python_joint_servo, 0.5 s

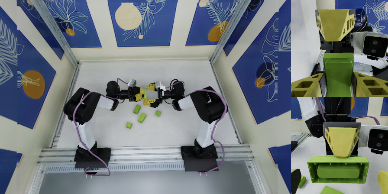R joints 22 110 41 68 -67 1, 310 -12 159, 2 100 -1, 100 -2 -4, 91. L joints -22 112 44 69 69 -91, 314 5 163, -2 -100 -1, 2 -1 100, 31. Camera -113 -5 851, 51 0 -86, -2 -100 -1
right.servo_j([0.387, 1.926, 0.717, 1.182, -1.175, 0.012])
right.gripper.move(0.091)
left.servo_j([-0.384, 1.961, 0.773, 1.199, 1.203, -1.593])
left.gripper.move(0.031)

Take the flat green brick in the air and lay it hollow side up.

right.servo_j([0.387, 1.923, 0.717, 1.192, -1.175, 0.014])
right.gripper.move(0.056)
left.gripper.move(0.019)
